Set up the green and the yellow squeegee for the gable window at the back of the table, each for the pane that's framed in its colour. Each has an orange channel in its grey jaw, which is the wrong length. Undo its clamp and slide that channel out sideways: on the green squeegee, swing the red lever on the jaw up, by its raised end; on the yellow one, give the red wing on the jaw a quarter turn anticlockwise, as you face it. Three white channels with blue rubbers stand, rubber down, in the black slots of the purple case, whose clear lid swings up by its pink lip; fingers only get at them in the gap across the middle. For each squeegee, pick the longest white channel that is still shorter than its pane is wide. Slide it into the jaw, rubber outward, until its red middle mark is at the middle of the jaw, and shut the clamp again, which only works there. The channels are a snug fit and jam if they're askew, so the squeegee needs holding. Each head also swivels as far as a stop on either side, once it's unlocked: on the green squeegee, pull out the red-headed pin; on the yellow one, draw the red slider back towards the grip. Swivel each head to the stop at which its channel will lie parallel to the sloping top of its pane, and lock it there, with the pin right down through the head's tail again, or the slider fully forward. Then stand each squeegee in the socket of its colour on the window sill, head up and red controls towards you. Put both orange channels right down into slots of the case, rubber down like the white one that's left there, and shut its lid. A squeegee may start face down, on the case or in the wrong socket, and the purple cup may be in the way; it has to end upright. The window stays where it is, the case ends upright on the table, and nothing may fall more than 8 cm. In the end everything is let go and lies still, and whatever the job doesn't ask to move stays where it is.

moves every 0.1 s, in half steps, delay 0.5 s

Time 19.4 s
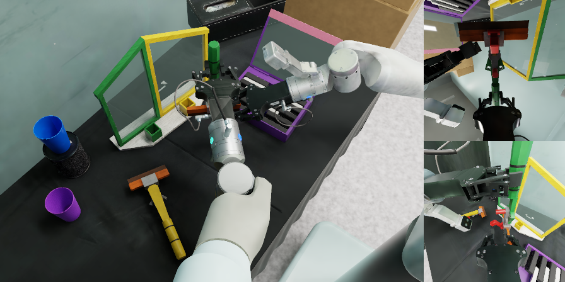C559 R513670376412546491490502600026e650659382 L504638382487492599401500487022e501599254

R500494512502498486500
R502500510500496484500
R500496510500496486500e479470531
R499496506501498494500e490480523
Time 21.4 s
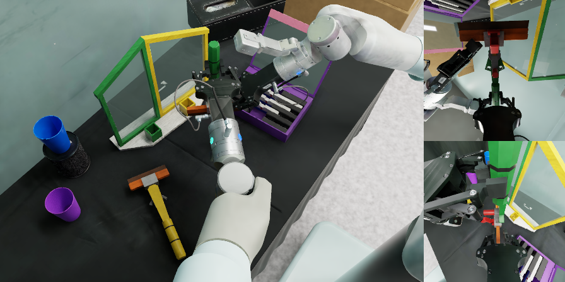C559 R512673382425566490488501599026e638651392 L504638382487492599401500487022e501599254

hold
R508498501
R516498502500500498500
R520498503
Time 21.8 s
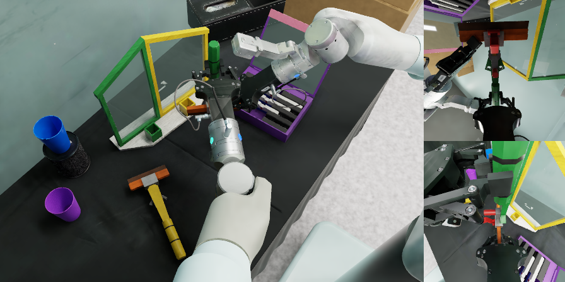C559 R512674382426566490488501599009e638650392 L504638382487492599401500487022e501599254

R520498503
R528498504500500498500e526484518
R536498505e535478523
R542498506
R544500507
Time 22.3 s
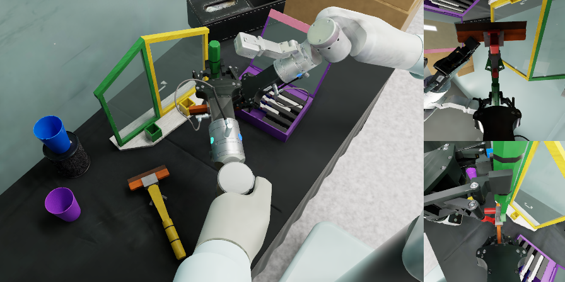C559 R514673382426567490488501599009e640649393 L504638382488491599401500488022e501599254

R545500507
R547500507
R552500506498500498491e554468518
R554502506498500498491e560462521
